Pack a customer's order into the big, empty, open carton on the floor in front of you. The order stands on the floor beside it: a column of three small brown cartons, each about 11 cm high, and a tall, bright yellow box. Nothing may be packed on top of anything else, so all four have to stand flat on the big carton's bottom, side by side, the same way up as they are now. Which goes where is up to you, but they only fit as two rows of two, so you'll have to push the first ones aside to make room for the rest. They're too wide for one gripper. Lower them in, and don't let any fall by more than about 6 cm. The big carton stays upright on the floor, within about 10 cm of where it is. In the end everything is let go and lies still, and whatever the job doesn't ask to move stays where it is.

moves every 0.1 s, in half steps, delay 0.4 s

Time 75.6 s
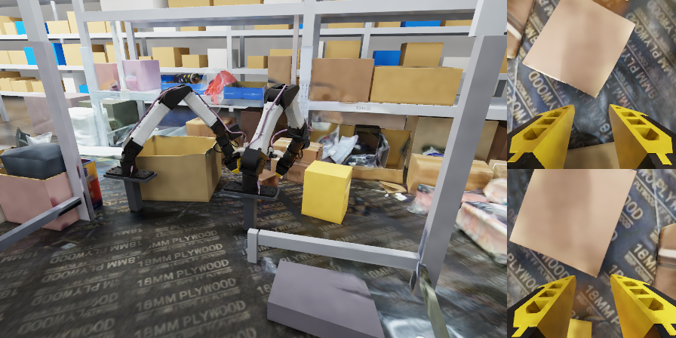C522 R532638566459591511532503595047 L483635569548586484477495403046

R491508506504506499492 L506520509505496503491
R492480508506506498492 L503500505503498505492
R493472506504504499495 L501492504503500503500
R495470505 L494492502503502503500
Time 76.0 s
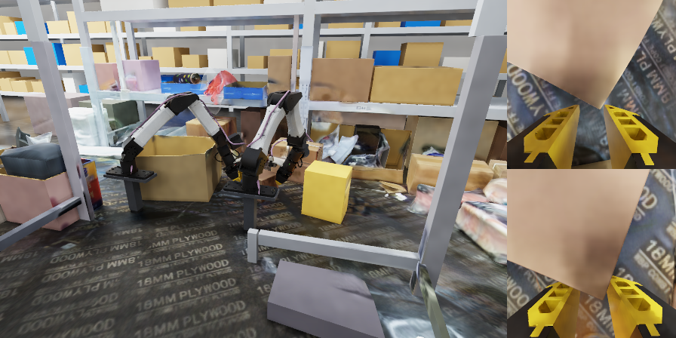C522 R532648565459591512534502594032 L484646568547587483480492402032

R495470503501502498500 L492490502502502501500
R494472502 L493490504
R494474502 L493490504
R496476501 L493490504
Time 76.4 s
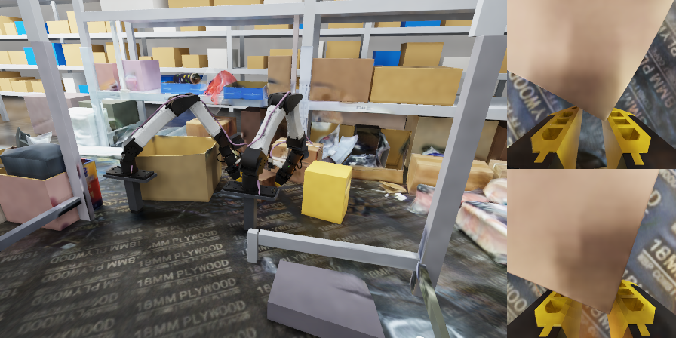C522 R531650565460591513535502594024 L486646568547587484480493402024

R496478501 L493490504
R496478501 L493490504
R497482503 L493490504
R497490503 L495490503
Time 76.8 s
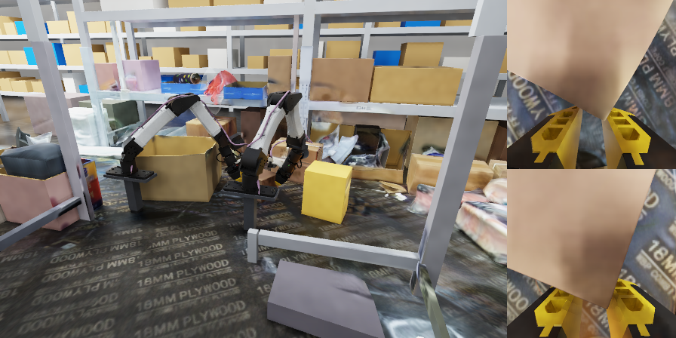C522 R531649565460591513535502594024 L485646568547587484480493402024

L497490503
L496492501
L496496501
L496502499
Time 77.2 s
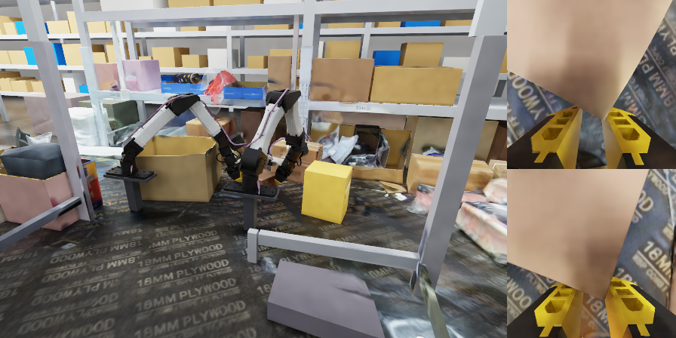C522 R531646565460591514535501594024 L485646568547587484480493402024

L496506499
L496506501
L498504501
hold
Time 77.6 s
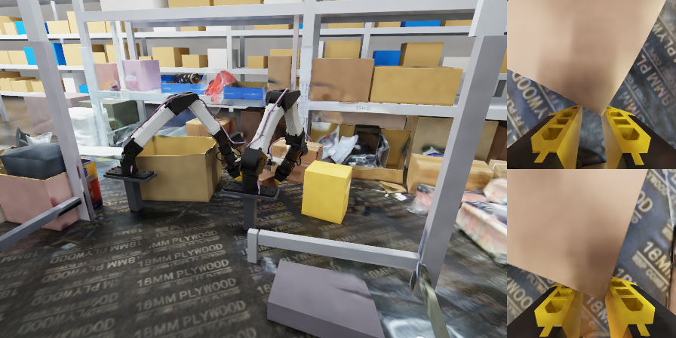C522 R530646565460591514536501593024 L485644568547587484479494403024

hold
R484502496500498506500 L526486503501502487500
R469500492498498515500 L553470505503506474500
R460500490497498519500 L566462505504506468500
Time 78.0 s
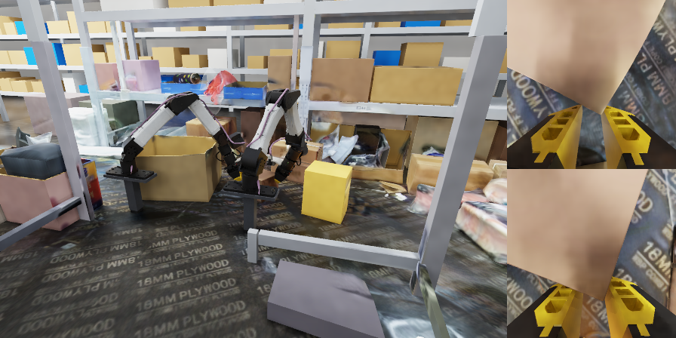C522 R530646565460591514536501593024 L485645568547587484479494402024

R455478493495498522493 L568434505501508465493
R449456495497500526493 L572406508501510458493
R443424497495502528494 L565382510501512458494
R440396499496504530500 L562356508501514456500
R443408503497502528500 L565362503503516456500
R436396507499502529500 L558350501501516456500
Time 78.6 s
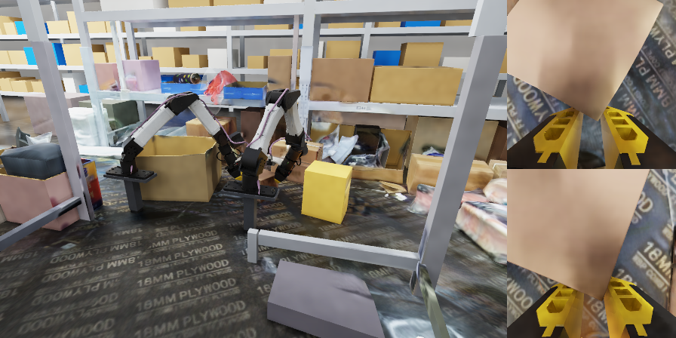C522 R530646565460591514536502593021 L486644568549585483478494403021

R427390505498502532500 L549350497499518459500
R415368506496502532500 L532334496495518460500
R422390509498502532500 L538356496497516459500
R418380511500502531500 L534348497497516459500
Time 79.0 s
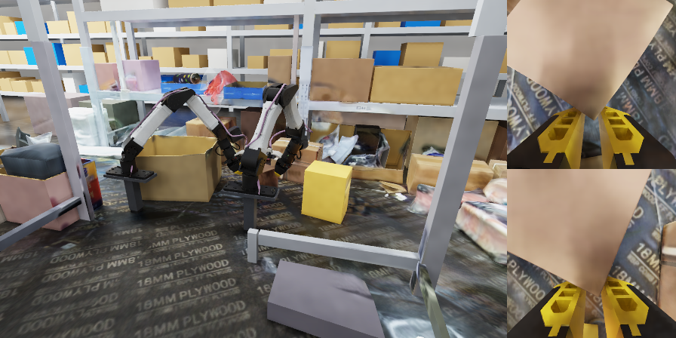C522 R530636565460591513538503593017 L485635570551584483478494403017

R411374509499502533500 L524344496498516461500
R401354510499500533500 L511330493496514462500
R412378513502500531500 L521350492498514461500
R407372515504500530500 L511346493498512461500
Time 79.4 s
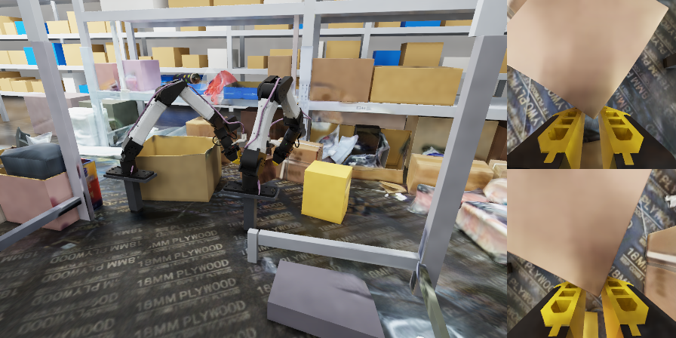C522 R527622567460591513538503592017 L483622572554582482476494403017

R399370510500498531500 L501348489497512464500
R383356513500496531500 L482340488495510464500
R400380512504496530500 L499364488497510464500
R397376509506496530500 L492364486497510464500
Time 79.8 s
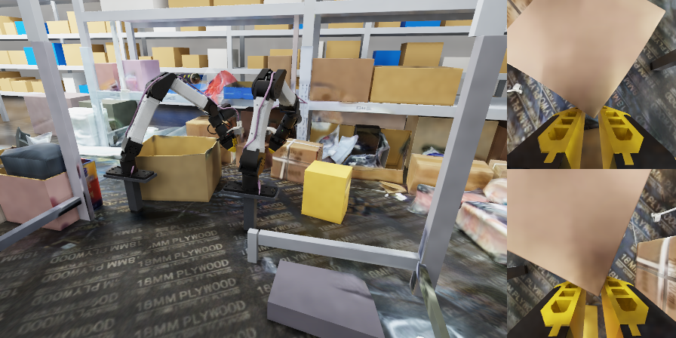C522 R522607569460591513538504592017 L478607574556581482477494403017

R389384509502494531500 L481370482495508466500
R370378518500490531500 L460364484495506466500
R388400515502490531500 L479384485498508468500
R392416512502492532500 L483394482499508467500
